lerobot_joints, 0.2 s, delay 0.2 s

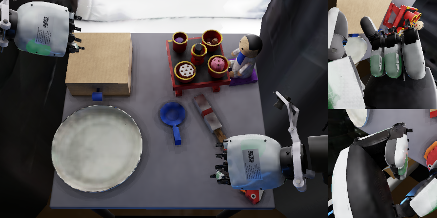R joints -43 -41 51 -77 47 -36, 307 -163 59, -37 3 -93, -3 -100 -2, 63, tips 35 113 76, 37 26 84, 11 74 12, 24 73 -4, 37 72 -19. L joints 10 -72 116 111 -79 14, 561 223 129, -8 0 -100, 0 -100 0, 27, tips 50 -100 60, 49 -48 63, 29 -76 1, 46 -71 -7, 57 -73 -27. Camera 149 0 702, 41 0 -91, 0 -100 0
{"right_j1.pos": -43.0, "right_j2.pos": -41.0, "right_j3.pos": 51.3, "right_j4.pos": -77.0, "right_j5.pos": 47.5, "right_j6.pos": -36.4, "right_grip.pos": 67, "right_thumb_x.pos": 34.6, "right_thumb_y.pos": 113.5, "right_thumb_z.pos": 76.4, "right_index_x.pos": 37.5, "right_index_y.pos": 25.9, "right_index_z.pos": 83.9, "right_middle_x.pos": 10.9, "right_middle_y.pos": 74.3, "right_middle_z.pos": 11.8, "right_ring_x.pos": 24.2, "right_ring_y.pos": 73.4, "right_ring_z.pos": -3.5, "right_little_x.pos": 37.1, "right_little_y.pos": 72.2, "right_little_z.pos": -19.0, "left_j1.pos": 9.8, "left_j2.pos": -72.5, "left_j3.pos": 116.1, "left_j4.pos": 111.1, "left_j5.pos": -79.4, "left_j6.pos": 14.3, "left_grip.pos": 28, "left_thumb_x.pos": 49.8, "left_thumb_y.pos": -100.4, "left_thumb_z.pos": 59.6, "left_index_x.pos": 49.3, "left_index_y.pos": -48.4, "left_index_z.pos": 63.1, "left_middle_x.pos": 28.9, "left_middle_y.pos": -76.2, "left_middle_z.pos": 1.4, "left_ring_x.pos": 46.3, "left_ring_y.pos": -71.4, "left_ring_z.pos": -7.1, "left_little_x.pos": 57.1, "left_little_y.pos": -72.7, "left_little_z.pos": -27.4}

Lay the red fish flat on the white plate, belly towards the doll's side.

{"right_j1.pos": -46.9, "right_j2.pos": -41.1, "right_j3.pos": 53.8, "right_j4.pos": -74.6, "right_j5.pos": 50.5, "right_j6.pos": -35.1, "right_grip.pos": 74, "right_thumb_x.pos": 34.6, "right_thumb_y.pos": 113.6, "right_thumb_z.pos": 76.4, "right_index_x.pos": 37.5, "right_index_y.pos": 25.9, "right_index_z.pos": 83.9, "right_middle_x.pos": 10.9, "right_middle_y.pos": 74.3, "right_middle_z.pos": 11.8, "right_ring_x.pos": 24.2, "right_ring_y.pos": 73.4, "right_ring_z.pos": -3.5, "right_little_x.pos": 37.2, "right_little_y.pos": 72.2, "right_little_z.pos": -18.9, "left_j1.pos": 9.8, "left_j2.pos": -72.5, "left_j3.pos": 116.1, "left_j4.pos": 111.1, "left_j5.pos": -79.4, "left_j6.pos": 14.3, "left_grip.pos": 33, "left_thumb_x.pos": 49.8, "left_thumb_y.pos": -99.8, "left_thumb_z.pos": 59.5, "left_index_x.pos": 49.3, "left_index_y.pos": -48.8, "left_index_z.pos": 63.0, "left_middle_x.pos": 28.9, "left_middle_y.pos": -76.2, "left_middle_z.pos": 1.4, "left_ring_x.pos": 46.3, "left_ring_y.pos": -71.4, "left_ring_z.pos": -7.1, "left_little_x.pos": 57.0, "left_little_y.pos": -72.7, "left_little_z.pos": -27.5}
